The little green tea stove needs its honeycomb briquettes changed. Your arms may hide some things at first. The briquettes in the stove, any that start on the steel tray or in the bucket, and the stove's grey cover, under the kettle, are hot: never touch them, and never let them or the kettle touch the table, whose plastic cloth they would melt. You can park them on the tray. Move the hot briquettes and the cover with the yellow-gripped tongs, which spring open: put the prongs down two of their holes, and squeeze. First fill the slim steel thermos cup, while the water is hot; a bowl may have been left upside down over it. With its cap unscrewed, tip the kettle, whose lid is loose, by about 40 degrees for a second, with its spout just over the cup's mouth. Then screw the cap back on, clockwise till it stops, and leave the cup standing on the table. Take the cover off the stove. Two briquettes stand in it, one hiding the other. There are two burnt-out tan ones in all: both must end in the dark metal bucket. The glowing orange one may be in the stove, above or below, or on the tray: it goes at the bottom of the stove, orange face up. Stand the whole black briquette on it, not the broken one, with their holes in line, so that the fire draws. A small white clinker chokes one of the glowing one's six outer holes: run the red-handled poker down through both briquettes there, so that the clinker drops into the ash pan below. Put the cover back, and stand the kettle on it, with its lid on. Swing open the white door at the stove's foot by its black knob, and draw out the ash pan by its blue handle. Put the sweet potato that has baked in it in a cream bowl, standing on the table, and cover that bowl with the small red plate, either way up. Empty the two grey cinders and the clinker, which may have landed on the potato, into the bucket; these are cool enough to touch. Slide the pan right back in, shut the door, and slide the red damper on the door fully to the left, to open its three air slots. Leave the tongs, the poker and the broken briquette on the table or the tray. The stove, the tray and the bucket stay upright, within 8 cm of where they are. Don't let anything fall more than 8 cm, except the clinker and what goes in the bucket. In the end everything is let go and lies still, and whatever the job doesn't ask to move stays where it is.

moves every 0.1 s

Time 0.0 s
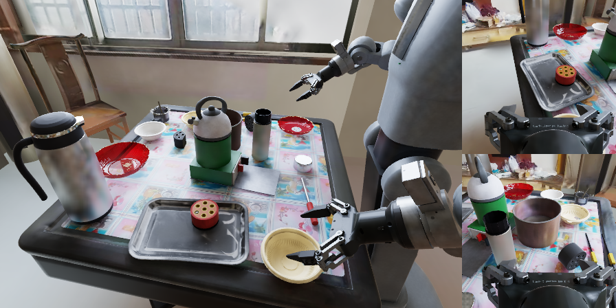C534 R562602497418557494492499600102e705564465 L532604332426558535543500590102e677554303

R488495496500498502500
R476490493499495503500
R457483487499492506460e477517544
R445478483499490508460e467519555
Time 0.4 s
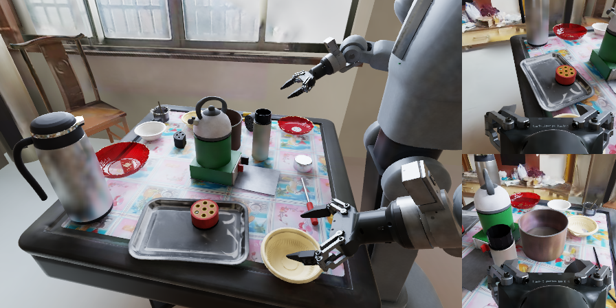C534 R553598494416554488486500599094e700567472 L532604332426558535543500590102e677554303

R440477475498489508460
R440477473498489508471
R442477467499490508483e451518545
R445478464499491507491e450512542
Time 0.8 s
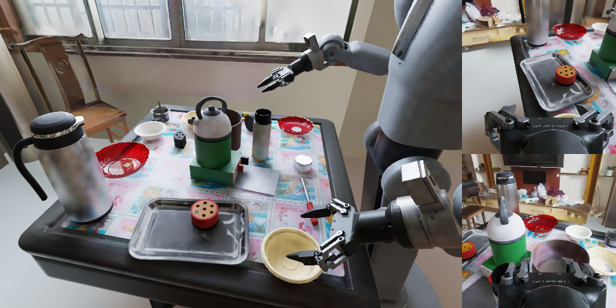C534 R527588481413542473470500596047e679577493 L532604332426558535543500590102e677554303

R450481456499492505500
R451482453499493505500
R456483447499494505500e445514517
R459484446499495504500e446509517
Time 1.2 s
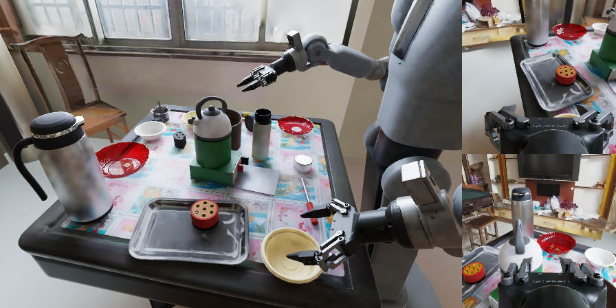C534 R508581462413536466463499593045e659583501 L532604332426558535543500590102e677554303

R469489448500496502500
R474490453500497502500
R483494465e468495516
R489496477e477493514
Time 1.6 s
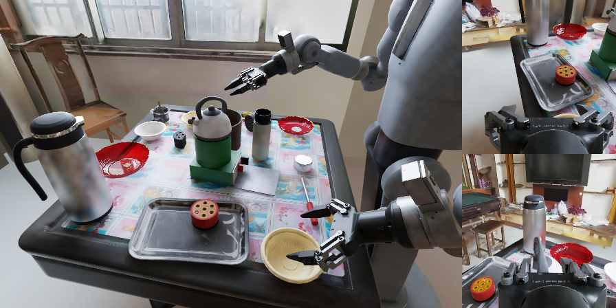C534 R499578446414534463460499592045e644583506 L532604332426558535543500590102e677554303

R494499491
R498499496
hold
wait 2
R493504496500497500500
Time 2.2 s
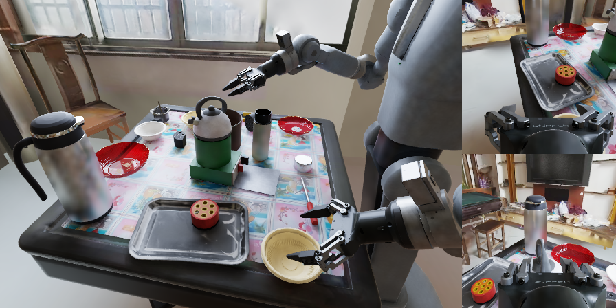C534 R498577444414534462459498591045e640582508 L532604332426558535543500590102e677554303

R486507492500495500500
R479510491500496500500e475491513
R476511489500497500500e472490513
R481510492
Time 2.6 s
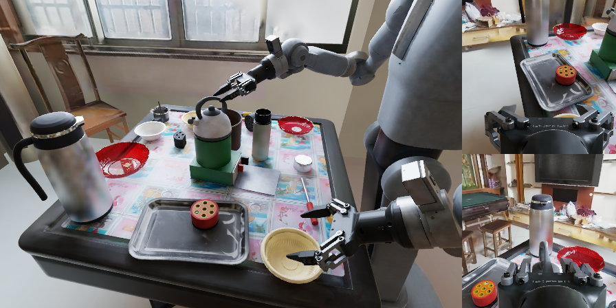C534 R490581440416534457454498589045e632580511 L532604332426558535543500590102e677554303

R486507494
R492503497500500500460e491496504
R497501499499500500460e495494506
R499500501500500500466
